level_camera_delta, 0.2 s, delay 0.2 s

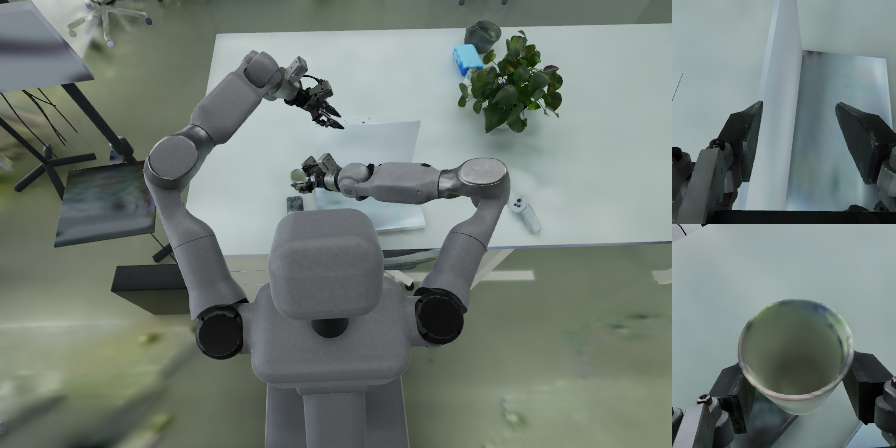R -136 1068 725, -64 64 43, 57 1 82, 53. L 10 864 804, 70 71 11, 19 -5 -98, 50. Camera 1192, 0 89 46, 100 0 0

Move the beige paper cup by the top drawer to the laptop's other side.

R554490497501502499493 L500500500500500500499
